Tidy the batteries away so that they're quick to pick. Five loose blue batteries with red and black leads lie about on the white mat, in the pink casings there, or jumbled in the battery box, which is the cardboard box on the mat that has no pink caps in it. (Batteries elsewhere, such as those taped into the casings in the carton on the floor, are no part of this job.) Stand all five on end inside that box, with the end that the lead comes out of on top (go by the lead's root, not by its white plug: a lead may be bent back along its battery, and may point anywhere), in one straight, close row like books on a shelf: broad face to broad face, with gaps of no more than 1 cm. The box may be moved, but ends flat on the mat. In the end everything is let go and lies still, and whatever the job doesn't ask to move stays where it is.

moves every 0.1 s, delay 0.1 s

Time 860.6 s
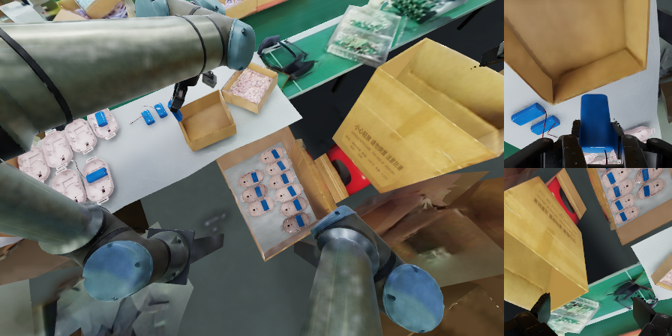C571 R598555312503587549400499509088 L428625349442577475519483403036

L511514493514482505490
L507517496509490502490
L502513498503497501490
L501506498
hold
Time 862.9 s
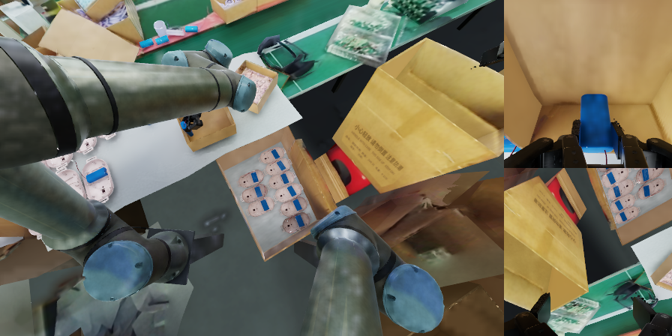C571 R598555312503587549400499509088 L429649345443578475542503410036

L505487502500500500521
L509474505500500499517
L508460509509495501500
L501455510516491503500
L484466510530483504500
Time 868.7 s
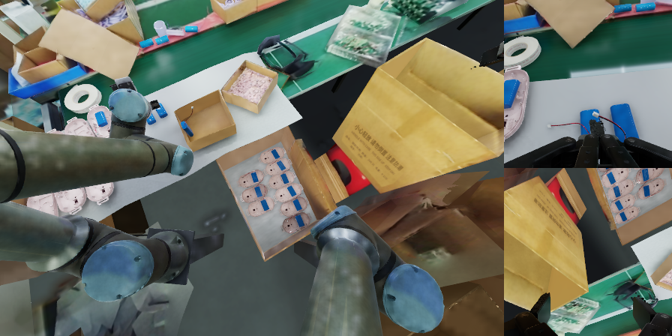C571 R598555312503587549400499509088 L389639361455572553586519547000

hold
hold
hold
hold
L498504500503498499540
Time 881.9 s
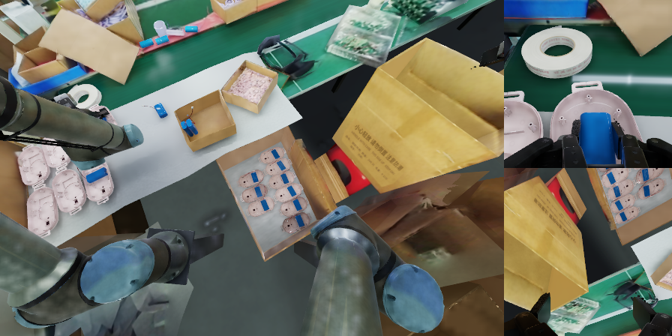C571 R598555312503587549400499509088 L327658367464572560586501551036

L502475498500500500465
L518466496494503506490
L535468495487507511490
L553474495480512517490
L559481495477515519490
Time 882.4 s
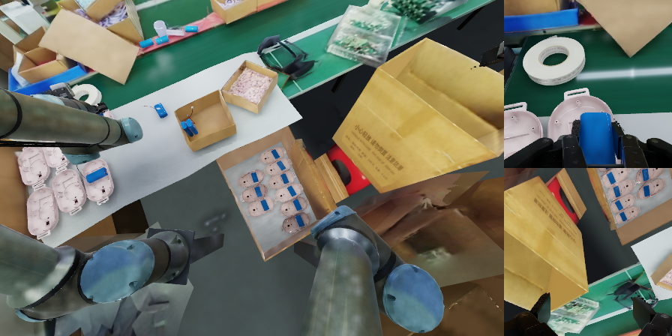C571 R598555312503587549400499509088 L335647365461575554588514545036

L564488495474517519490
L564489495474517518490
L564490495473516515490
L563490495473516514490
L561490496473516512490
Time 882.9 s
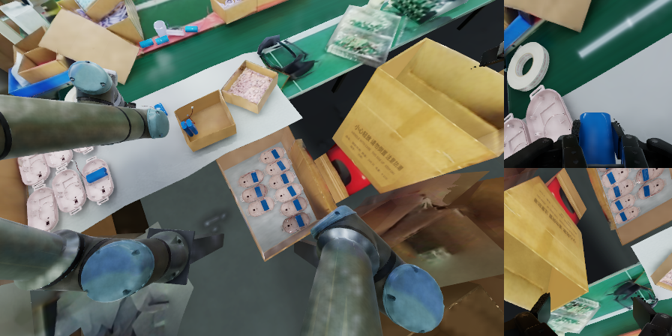C571 R598555312503587549400499509088 L364642362451581532586550507036

L560490496474517511490
L560491496473517510490
L561491496473517509490
L563491496471517507490
L564491495470517505490
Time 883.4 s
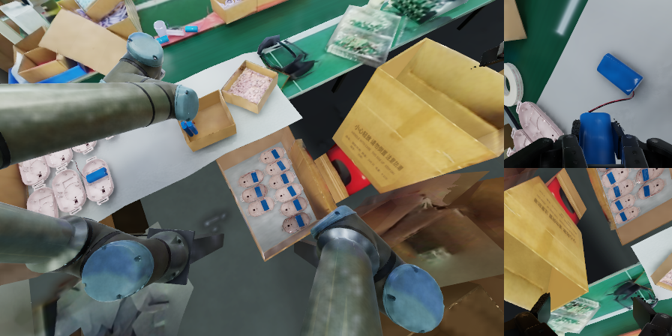C571 R598555312503587549400499509088 L391638360443582510573556461036

L565492495469518504490
L565492495469518503490
L564492495469517501490
L563491495469516500490
L555497496473514498490
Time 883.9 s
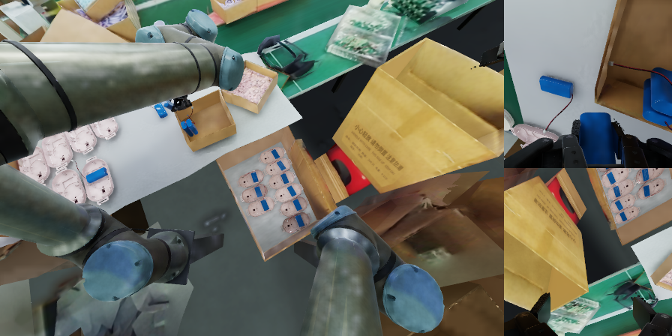C571 R598555312503587549400499509088 L421634358439578486554529421036

L549502496476512498490
L532512497484507498490
L520517498490505499490
L507513499496502500490
L504505501
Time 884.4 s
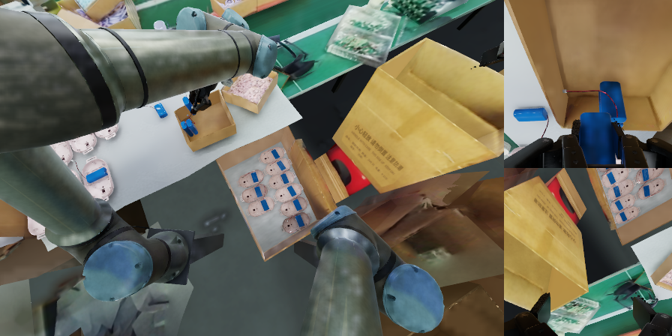C571 R598555312503587549400499509088 L437637357438574473543503410036

hold
hold
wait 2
L503511493
L506522487
L508534482
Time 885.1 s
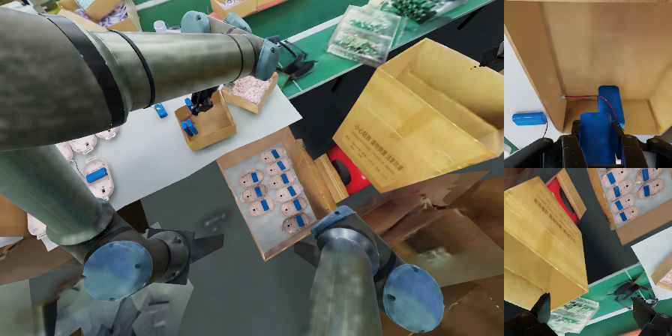C571 R598555312503587549400499509088 L439640356438573473542502409036

L507537483500500499490
L501535488
L496531493
L493520496
L492511496
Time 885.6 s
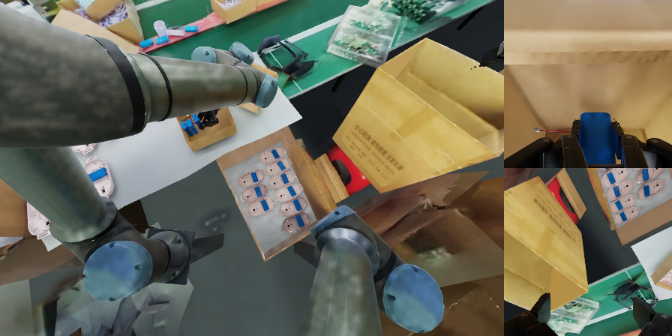C571 R598555312503587549400499509088 L440654350438574473542502409036

L494503497
L497501499
hold
hold
L500499500501500500521
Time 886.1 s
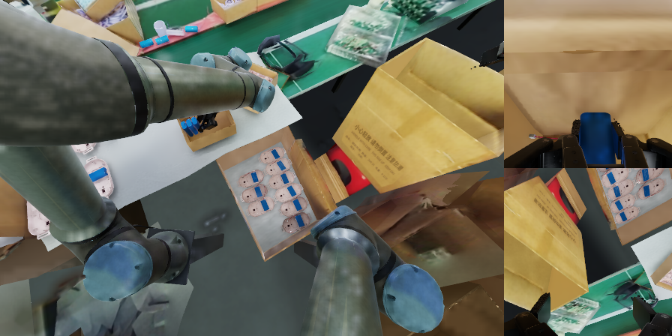C571 R598555312503587549400499509088 L438657349438574473542502409036

L500499500501500500521
L505487502500500500521
L510476505500500500516
L511459509506497500500
L507452511512493501500
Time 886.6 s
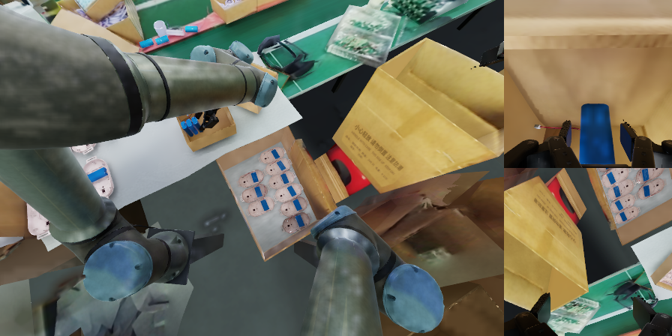C571 R598555312503587549400499509088 L440651351438574473542503410056

L491454512524486501500
L477464512532481501500
L464478511539476499500
L463486512539474498500
L462493512539473495500
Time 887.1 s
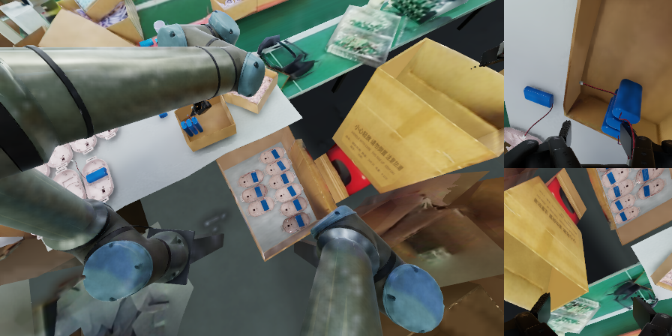C571 R598555312503587549400499509088 L433635356442581492564539433056

L462495512539472493500
L462498511539472489500
L462499512538472487500
L463501511535473485500
L463502511533473484500
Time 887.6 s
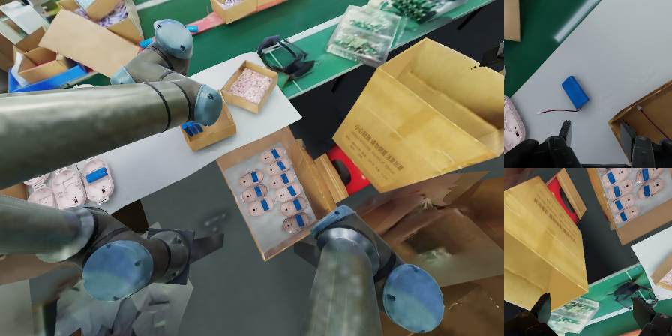C571 R598555312503587549400499509088 L415633361453585521587549498056

L466505510530475482500
L467506510528476481500
L472512509523480482500
L475519508519483484500
L482526507512489489500
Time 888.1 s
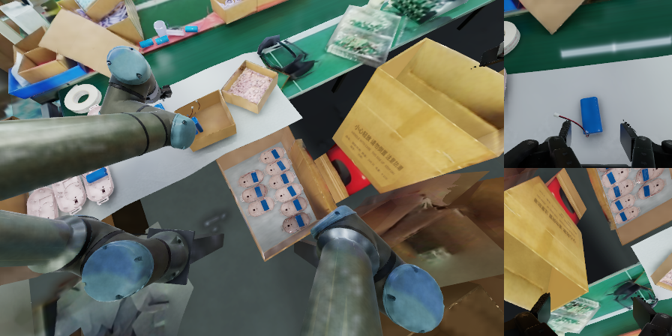C571 R598555312503587549400499509088 L400636366464582544587513547056

L486529506508492493500
L493526504503497497500
L496521502502498498500
L499511501
L499506500
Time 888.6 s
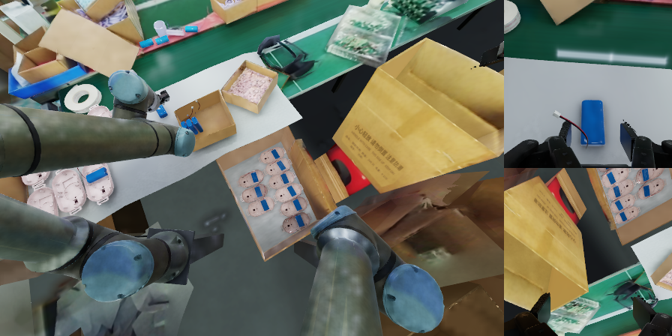C571 R598555312503587549400499509088 L396646369467581549583500555056

hold
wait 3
L499509501
L498517503
L496526504
L496529505
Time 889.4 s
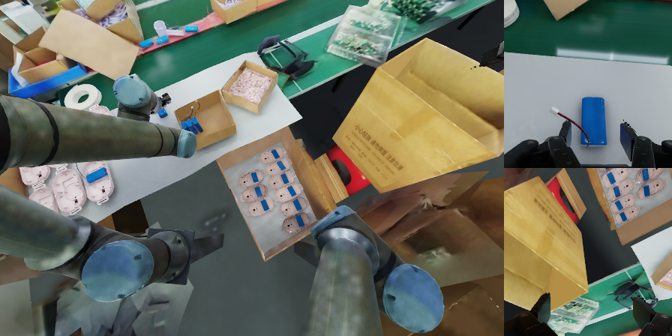C571 R598555312503587549400499509088 L395651369467581549583500556056

L497526505
L498520504
L499512503
L499508502
L500503501
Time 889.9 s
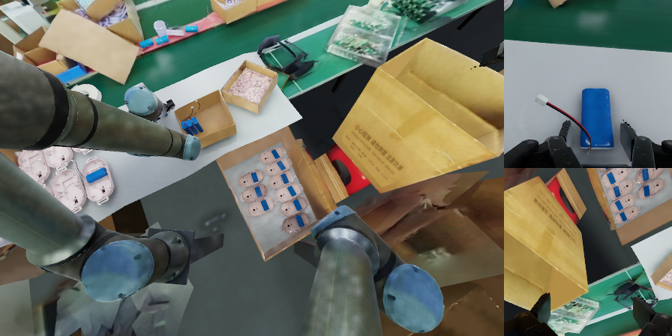C571 R598555312503587549400499509088 L394661371467581549583500556056

hold
hold
hold
L500499501499501500460
L500499501499501500460
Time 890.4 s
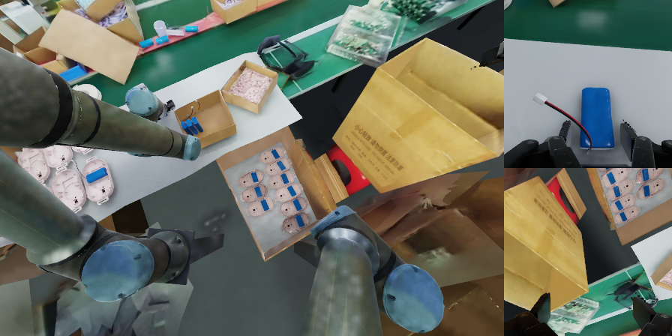C571 R598555312503587549400499509088 L394661371467581549583500556056

L500498501500501500460
L500498500501500500460
L503489499500500500464
L506481498500500500464
L511465497497502503464
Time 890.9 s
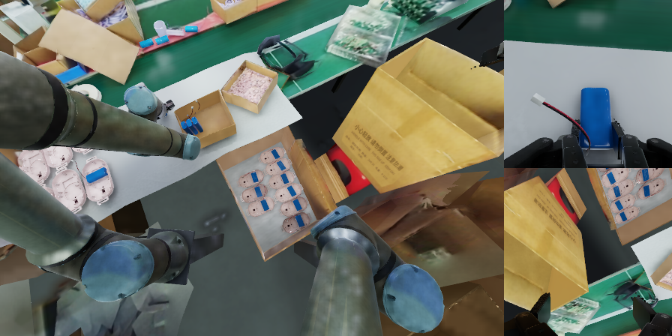C571 R598555312503587549400499509088 L394659371468581549583500555036

L513458496495504506490
L516450496490509510490
L517451496487511512490
L520454496483514515490
L522460496482515516490
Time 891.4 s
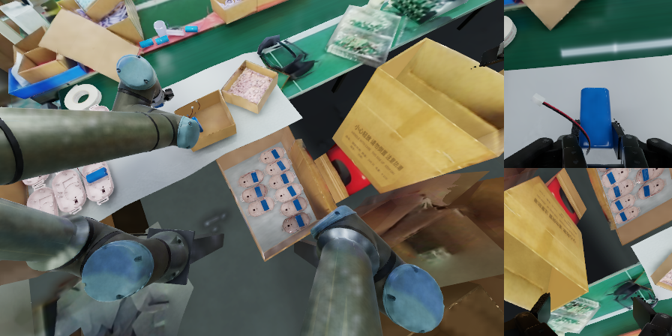C571 R598555312503587549400499509088 L401640369462583541588519544036

L525469495478518516490
L527476494475519517490
L530484493470521517490
L531488493468523517490
L534494492463525515490
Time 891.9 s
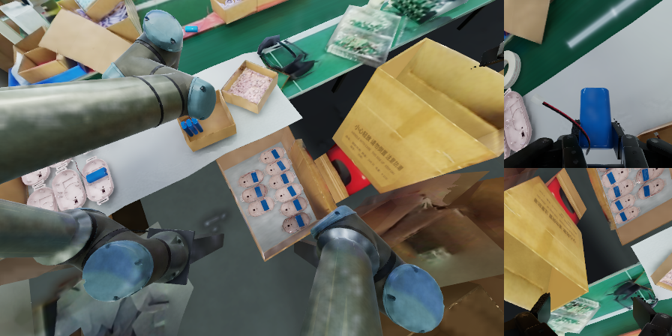C571 R598555312503587549400499509088 L413627366449583521585552503036

L536497491460525514490
L539499490457525512490
L539499490456525510490
L538497490455524506490
L537496491455522503490
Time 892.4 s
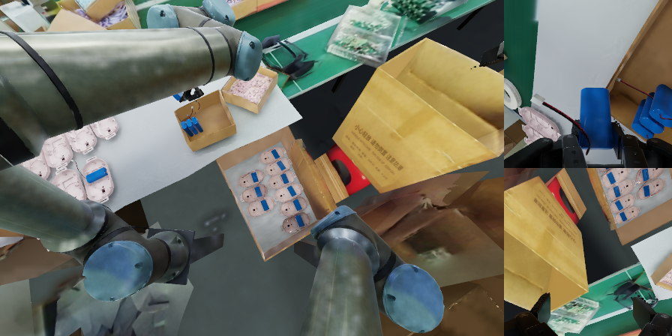C571 R598555312503587549400499509088 L430626362435575491562546437036

L532498492460518500490
L528501493465515499490
L517510495478509499490
L511518498487505499490
L503515499496501500490
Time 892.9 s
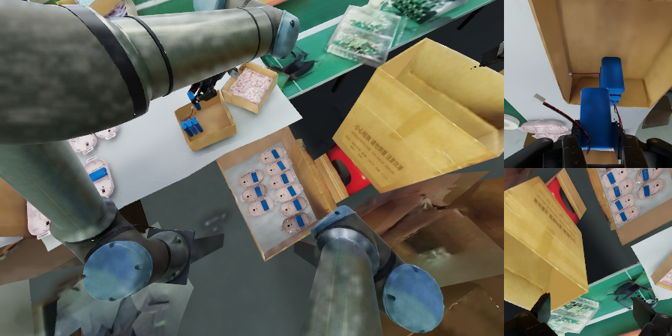C571 R598555312503587549400499509088 L442626359430565470543505410036

L502507499
hold
hold
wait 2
L503511494
L506522487
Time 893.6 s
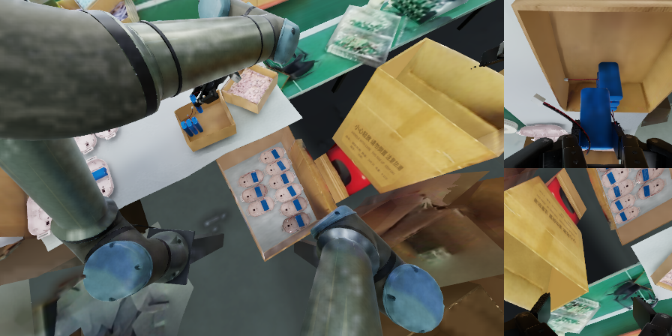C571 R598555312503587549400499509088 L443629358430564469542502409036

L508534483
L507537483
L501536489
L496531493
L493520497
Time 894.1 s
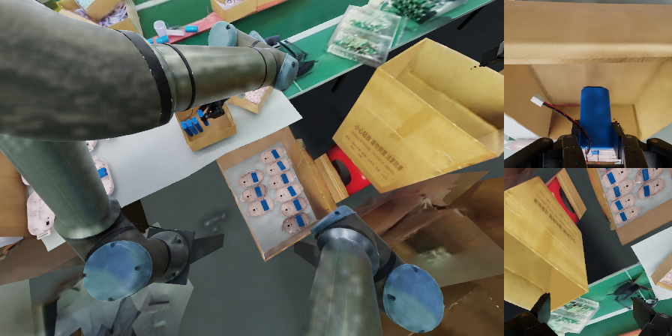C571 R598555312503587549400499509088 L445644353430564469542502409036

L492511496
L494503498
L496501499
hold
hold
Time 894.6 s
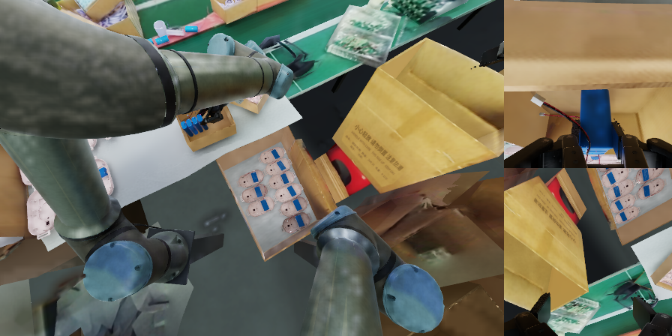C571 R598555312503587549400499509088 L443648351429563468542502409036

hold
L500499500500500499517
L500499500500500499517
L506488502500500500517
L512477505500500500513
L511465504501500497500
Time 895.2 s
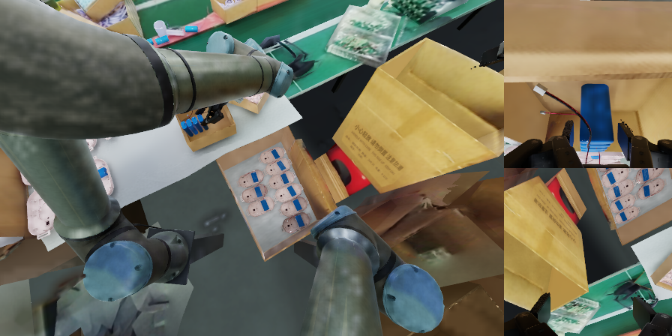C571 R598555312503587549400499509088 L444645352430564468542502409052

L504461500503500494500
L481469489506500489500
L464480480508500485500
L450490473510500482500
L449492473510500482500
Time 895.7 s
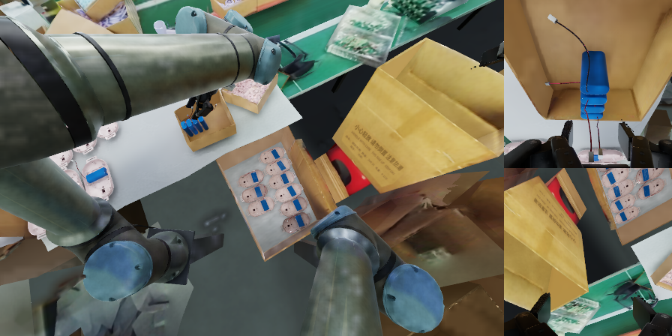C571 R598555312503587549400499509088 L437632348440576474543503410052

L445495471510500481500
L443497470510500480500
L442498469511499479500
L441499470511499479500
L442499470511499480500
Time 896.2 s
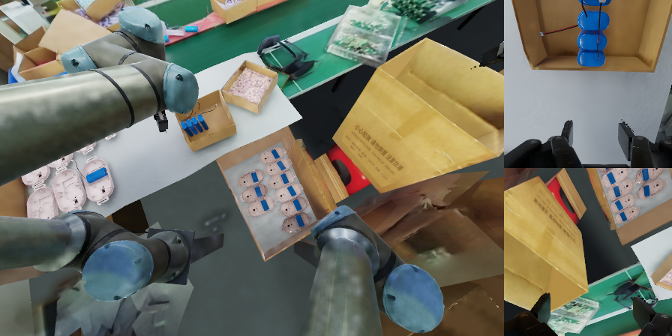C571 R598555312503587549400499509088 L412631334467594488545504411052

L443500470510500480500
L448500472509500481500
L451500474508500482500
L455500476508500484500
L457501477508499485500
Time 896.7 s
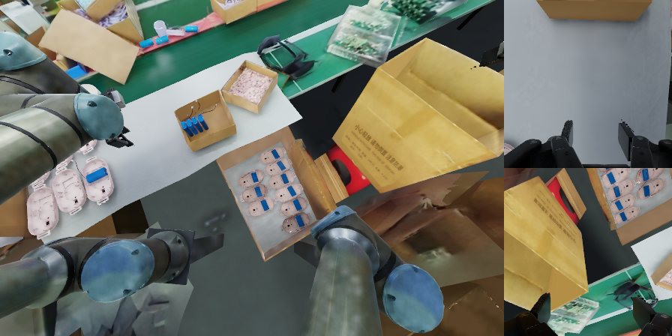C571 R598555312503587549400499509088 L387630321497600503547504412052

L458501478508499485500
L458502478507499485500
L458502478507500485500
L457502479507500485500
L456503478507500484500
